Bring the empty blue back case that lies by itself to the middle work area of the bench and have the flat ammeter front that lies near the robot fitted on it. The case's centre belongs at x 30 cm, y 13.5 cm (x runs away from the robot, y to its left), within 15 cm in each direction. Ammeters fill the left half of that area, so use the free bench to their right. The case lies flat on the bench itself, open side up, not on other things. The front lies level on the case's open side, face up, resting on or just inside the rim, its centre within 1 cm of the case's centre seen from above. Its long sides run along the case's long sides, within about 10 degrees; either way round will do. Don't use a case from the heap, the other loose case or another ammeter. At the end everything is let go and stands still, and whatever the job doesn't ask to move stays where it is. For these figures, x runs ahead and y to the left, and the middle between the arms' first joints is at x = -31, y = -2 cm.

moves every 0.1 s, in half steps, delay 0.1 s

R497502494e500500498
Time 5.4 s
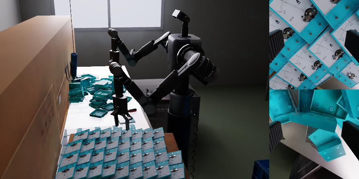C520 R457664796499600502426498568074e494643826 L483681587506600499425505566075e522658614

R487512476498494502500e499502494
R473522453496488504500e499502488
R464532427495486506500e496500483
R459540405493484507500e495498477
R459546385491480507500e493498473
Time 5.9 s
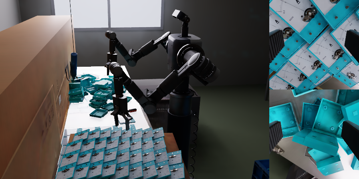C520 R449668783494600497421497561074e493643823 L483681588506600500425505566075e522658614

R465552367489478507500e494496469
R473556354487480507500e492496467
R483562351487480507500e492496467
R491564350487482507500e494494469
R502566357487484505500e494492469
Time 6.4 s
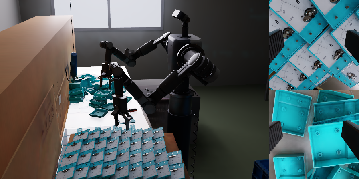C520 R440681744488598482411497546074e491641815 L483681588506600500425505566075e522658614

R509564366487486505500e493492471
R514562383488490503500e493492473
R515560401490490501500e495492477
R515554421492492501500e494492479
R513544437494496503500e496494483
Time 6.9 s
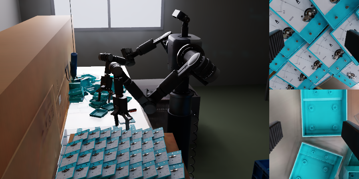C520 R442696711487594468407500537074e489639808 L483681588506600500425505566075e522658614

R511534459e497494488
R508522481500498500500e499496494
R503512494e500500500
R502508504
R502506504
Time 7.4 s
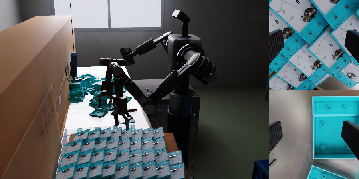C520 R444701702487593465406500535074e488638805 L483681588506600500425505566075e522658614

R502508504
R502508504
R502506504
R500504502
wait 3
R500512502500500500460
R500524502500498500460
R502530504500498500460
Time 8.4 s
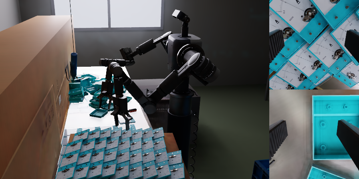C520 R444702702486593465406500535065e489638805 L483681588506600500425505566075e522658614

R502530504500500500478
R502528502
R500526502
R502524502
R502520502
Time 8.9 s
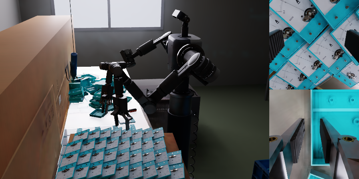C520 R444710703486592464406500535021e490641806 L483681588506600500425505566075e522658614

R502514502
R500506500500500500478
R500502500500498500478
R500500500500498500488
hold
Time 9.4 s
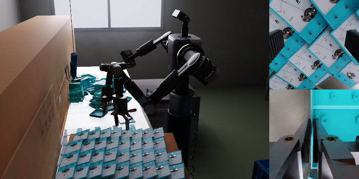C520 R444712703487592464406499534003e491642806 L483681588506600500425505566075e522658614

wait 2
R500492500
R500484500
R500464500
R500446500
R496464500
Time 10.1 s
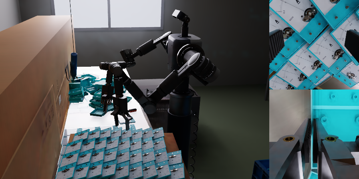C520 R445708703487593465406500534003e490641806 L483681588506600500425505566075e522658614

R496488500
hold
hold
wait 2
R498502496500504500497e499500494
R498504484500510498497e498502480
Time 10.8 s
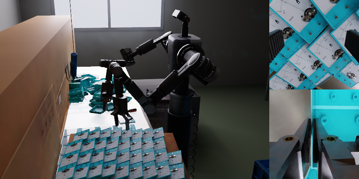C520 R444704703486593465406499534003e489639805 L483681588506600500425505566075e522658614

R498508468502516496497e499502460
R500510452502522496497e501502440
R503512438502528498497e504504428
R506510426502532498497e508502416
R511508421502534498497e511498407
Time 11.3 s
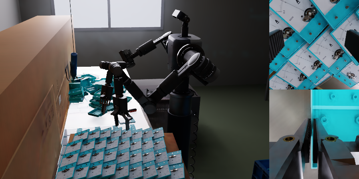C520 R442707693481594470416501555003e490639793 L483681588506600500425505566075e522658614

R516504417500536500497e515496405
R520500418500534502497e521494406
R523496422500534502497e525490408
R527492425498532502497e526488414
R526490433498526504497e527488425
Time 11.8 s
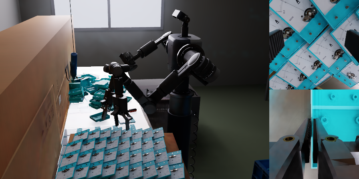C520 R445708676473594478439501579003e494638771 L483681588506600500425505566075e522658614

R522490446498522504497e523488438
R519490458498516504497e519490454
R513494473500508502497e513494471
R507498489e506496487
R502498496
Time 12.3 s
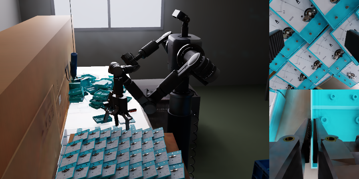C520 R449706664466593483455500589003e499636757 L483681588506600500425505566075e522658614

hold
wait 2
R500512500
R500524498
R502528500
R502522500
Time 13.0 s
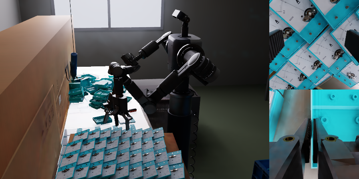C520 R449708664466593483456500590003e500636757 L483681588506600500425505566075e522658614

R502514500
R502510500
R502506500500500500514
R502502500500500500513
R500502500500500500511
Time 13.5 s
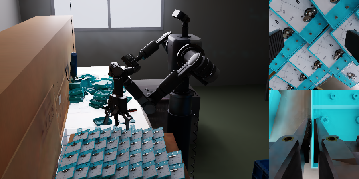C520 R449712664466593483455500589004e500637757 L483681588506600500425505566075e522658614

hold
hold
hold
hold
R500452500500500500520
R500404500500500500520
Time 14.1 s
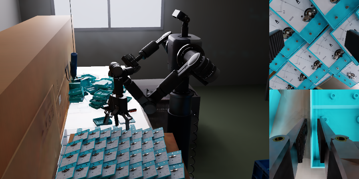C520 R449712664466593483455500589013e500638757 L483681588506600500425505566075e522658614

R494432497498500502514
R494478497
Re494490501
Re496490500
hold
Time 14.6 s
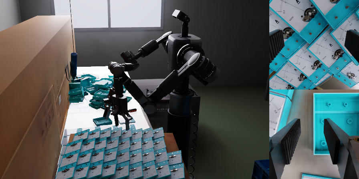C520 R450700663467593482455501589032e497633757 L483681588506600500425505566075e522658614

hold
hold
hold
R502498500502494502500e498498502
R512490501506482505500e495502509
R524480505509466511500e491506523
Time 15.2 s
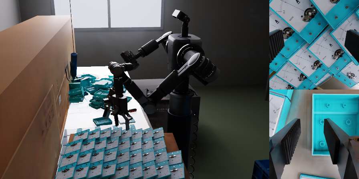C520 R450700664466592482452499588032e497633758 L483681588506600500425505566075e522658614

R537476510510452515500e485510539
R554476518514440520500e482510548
R571480530520432522500e482510554
R584490544524428521500e483510556
R595494551524426521500e485510559
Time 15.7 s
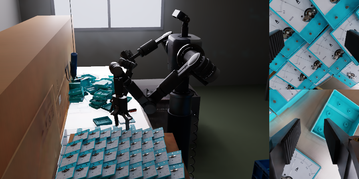C520 R463694667462589476419480555032e493634767 L483681588506600500425505566075e522658614

R598502562522430519500e487510559
R595508565522436517500e488508555
R583510564520444514500e491504545
R565508552515458510500e494504536
R536506534507476505500e497502524
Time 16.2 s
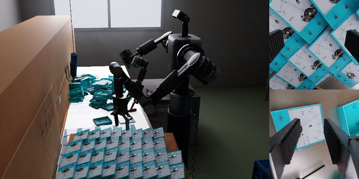C520 R489695684464589472410459487032e490637781 L483681588506600500425505566075e522658614

R515504512502490500500e499500510
R502502504
hold
hold
hold
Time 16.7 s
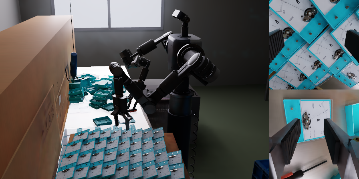C520 R492695688465589471412458479032e490637784 L483681588506600500425505566075e522657614

hold
L492498503500502502500e498498500
L467492510497506508500e494496497
L435484523494512513500e491490493
L411476542494518517500e485486490
L396470565494524521500e481482488
L391468592493528523500e479480488
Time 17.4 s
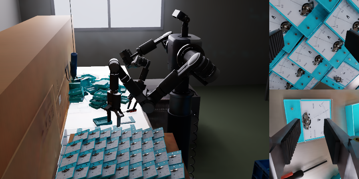C520 R493696688465589471412458479032e490637784 L470679593497600497431500572075e521656613

L395470621497530522500e477476487
L413478645500532518500e475472487
L439490664503532512500e475472489
L470506674503530506500e477470489
L501524669506526499500e479470492
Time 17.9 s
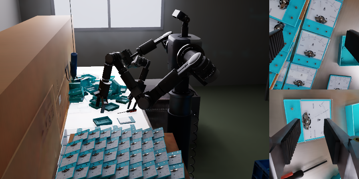C520 R493696688465589471412458479032e490637784 L445672629477597502454488588075e515650610

L530540656507522493500e481472494
L553550637504518486500e483474494
L566556612502514484500e484476496
L569556584500508484500e489480495
L562552559500506484500e490484497
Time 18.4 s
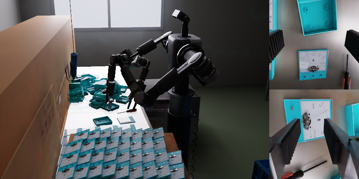C520 R493696688465589471412458479032e490637784 L456684673488599512469485594075e510642609

L546538536499502488500e494490497
L528522519499500494500e496494498
L509508505e498496500
hold
hold
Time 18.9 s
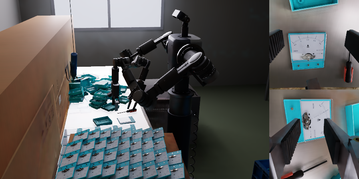C520 R493696688465589471412458479032e490637784 L465691680496599512470488595075e508640608

hold
hold
R498504498 L502512498500500500460
R494508497 L504524496500500500460
R494510499 L505528494500500500460
R496512500e494488499 L505530494500500500473e518530504
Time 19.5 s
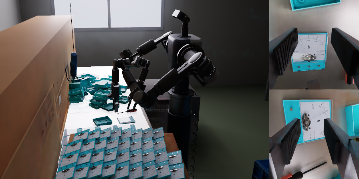C520 R492696687465589471412458479032e490637784 L466694680496599512470488595035e509642608

R494512499e492484499 L505530494500500500492e519532508
R490510501 L508530497
R494510501 L508528497
R498508500 L504518498
R496514500e496490498 L502520498
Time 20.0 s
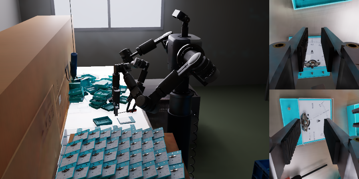C520 R491699687465589471412458479032e489636785 L466701678496599512470488594018e513648607

R496524500e496492500 L502526500e517524514
R494528501 L504528500e518528516
R496528502 L509528507
R498526500 L506526503
R496522500 L504524500
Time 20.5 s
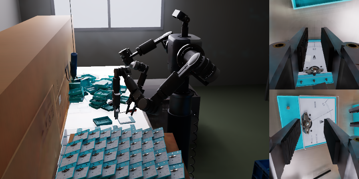C520 R489705686465589471412458479032e489636786 L467707678496599512470487594018e516652608

R498520500e498496498 L504520500
R498518502e496492498 L504518500
R496516502 L502518500e513516512
R496514500 L502516500e515516514
R498510500 L506512505
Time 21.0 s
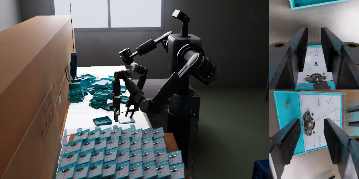C520 R488710686465589471412458479032e489636787 L467713678495599512470488595018e518655609

R496506500 L508506503
R494502499 L510502503
R492500497 L510500503
R494500497e495486493 L506500503
R496498500e493484493 L506500503
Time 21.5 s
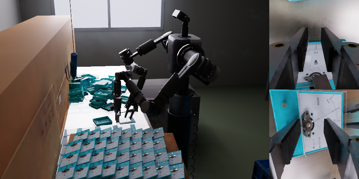C520 R487711686465589471411459479032e489636787 L468714679495599512470487595018e520657610

R492496499 L508500503e509510511
R492496497 L508500503e509510511
R494498497 L509500507
R494498499 L506500505
R496488500 L504490502
